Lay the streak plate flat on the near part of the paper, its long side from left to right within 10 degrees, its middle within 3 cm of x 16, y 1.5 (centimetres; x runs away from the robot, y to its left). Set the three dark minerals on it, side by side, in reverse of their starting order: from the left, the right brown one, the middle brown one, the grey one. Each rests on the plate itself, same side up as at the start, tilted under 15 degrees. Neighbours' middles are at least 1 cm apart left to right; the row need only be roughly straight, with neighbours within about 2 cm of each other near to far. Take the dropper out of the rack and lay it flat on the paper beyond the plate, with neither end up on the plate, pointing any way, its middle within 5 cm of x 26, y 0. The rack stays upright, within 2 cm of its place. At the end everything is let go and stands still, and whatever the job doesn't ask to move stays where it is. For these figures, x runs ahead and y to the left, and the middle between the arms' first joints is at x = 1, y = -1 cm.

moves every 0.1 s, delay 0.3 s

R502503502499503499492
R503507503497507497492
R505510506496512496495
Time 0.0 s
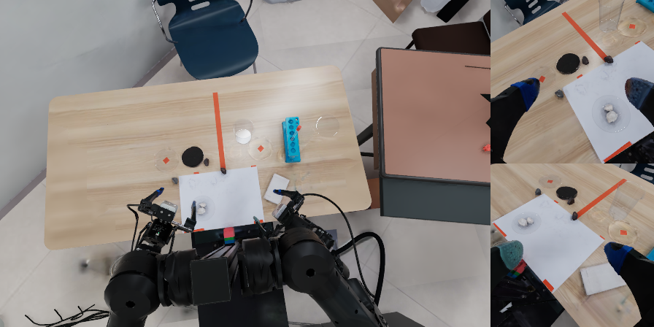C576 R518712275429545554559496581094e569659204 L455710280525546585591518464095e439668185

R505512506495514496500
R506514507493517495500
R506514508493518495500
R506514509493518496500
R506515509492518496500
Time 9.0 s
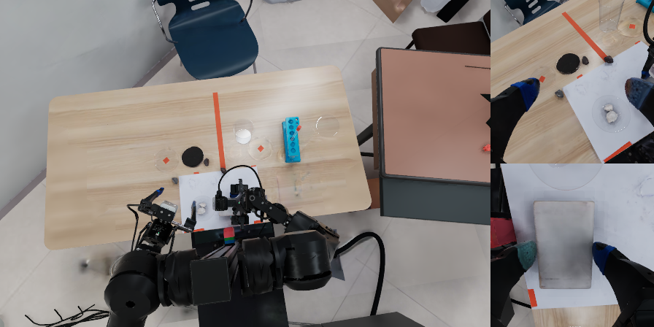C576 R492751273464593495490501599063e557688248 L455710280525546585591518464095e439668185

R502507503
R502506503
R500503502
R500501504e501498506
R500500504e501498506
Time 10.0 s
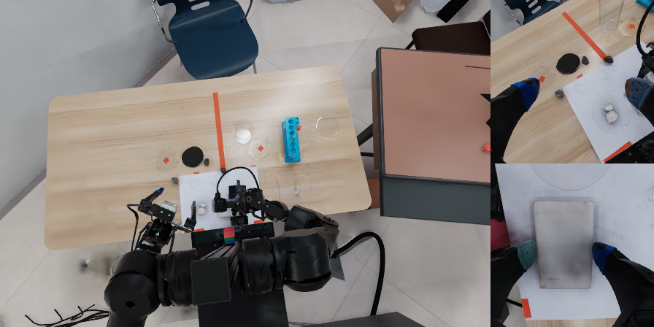C576 R491755273463593495489501599063e557687253 L455710280525546585591518464095e439668185

hold
R497500501
R494500500
R494500499
R492500498
R492501499e496499510
R492500499e496499511
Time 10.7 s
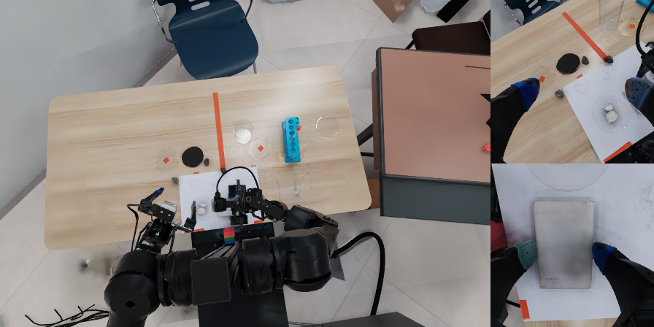C576 R490754273463593496489500599063e557687254 L455710280525546585591518464095e439668185

R496500499
R498500499
R498500499
R498500499
R498500499
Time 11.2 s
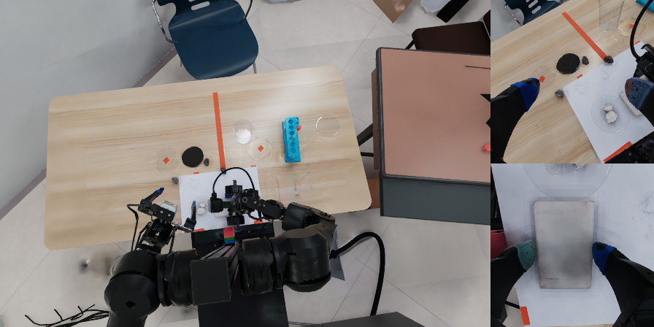C576 R488755273463593496489499599063e556687256 L455710280525546585591518464095e439668185

R498500499
hold
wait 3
R500494500500499500517 L497507503497501500460
R500488500499499500517 L495514507493501501460
R498481511500503500515 L490524513489502502468
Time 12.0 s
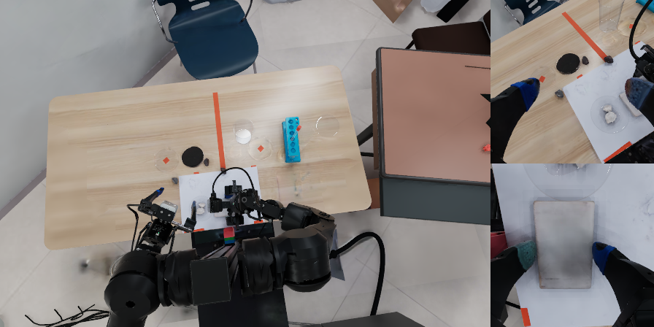C576 R488755273463593496489500599063e556687256 L455710280525546585591518464095e438670186

R499480522501506499500 L488529516487503502487
R499486520502504500500 L491519512492502502500
R497495525501506499500 L492516511493502502500
R496500531500509499500e489499516 L493522510490503502500
R495500541501511499500e486498520 L488526514489503503500
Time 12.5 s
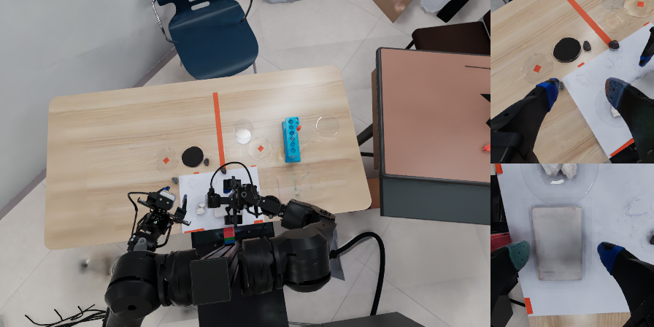C576 R486748278463593497493501600078e554687259 L451721286526560576590514458051e434676194

R499501529501507498500 L492517510493502502500
R497502525500507498500 L492518511492502502500
R496502531500509499500 L492524511489503502500
R496501540501510499500 L488525514488503504500
R499501526500507499500 L492515510493502503500
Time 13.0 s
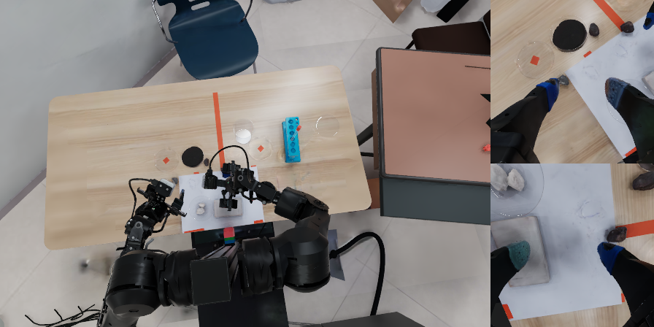C576 R483748292465594501506501600078e549686265 L448731290527573563588508453051e431682204

R500501518500505499500 L493514509494502502500
R499502515500505499500 L493518508492503502500
R499501517500505499500 L491518510492502502500e490501525
R499500515500504500500 L493514509494501502500e490499521
R500500511 L493510505495501502500
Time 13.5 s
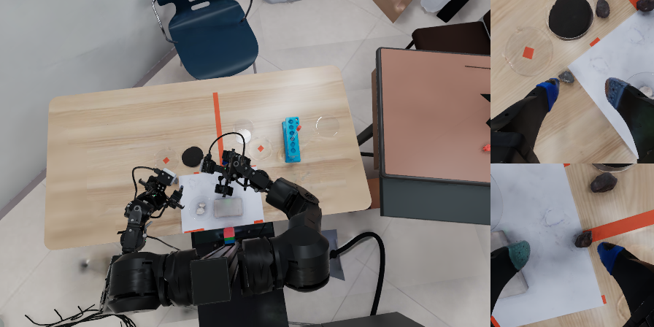C576 R482748304467594505517500599078e543685269 L444741295527582551585504448051e429685214

R500501505 L495508504496501502500
L496507504496501502500
L497507503497501501500
Re503497504 L498507504497501501500e494497511
Re503496505 L499508503497501500500e493497512
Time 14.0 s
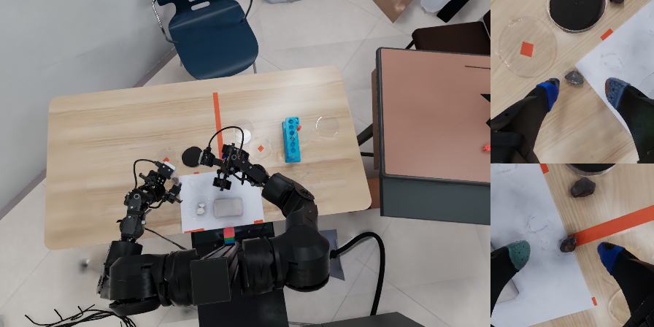C576 R481748307467594506520500598078e541685271 L441745297525586544584503446051e427686222

R502500501 L496506504497502501500
R504501500 L494504503
L498501502
hold
hold
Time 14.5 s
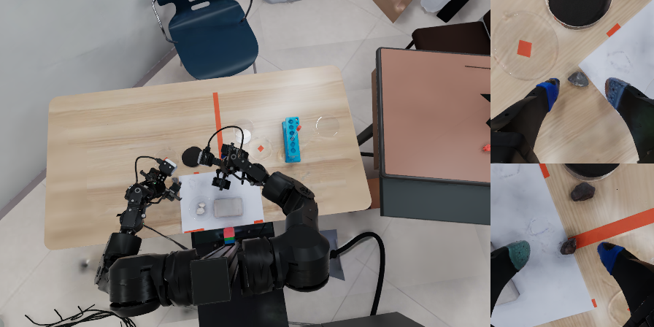C576 R481748307467594506520500598078e541684272 L441748298526588540583501445051e425685225

hold
hold
hold
hold
R500505502500500500472
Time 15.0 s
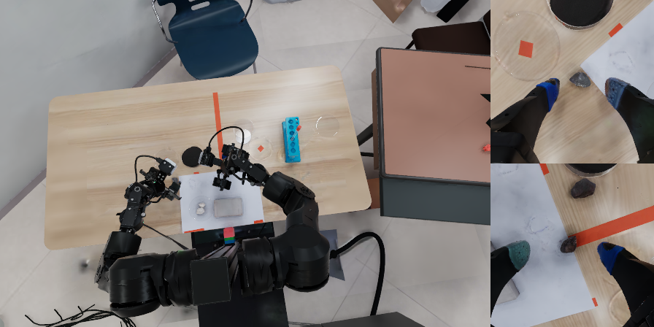C576 R481748307467594506520501598078e541684272 L441748298526588540583501444051e425685226

R499509502500500500472
R501511502500501499482
R498507500
R499506500
R499507501
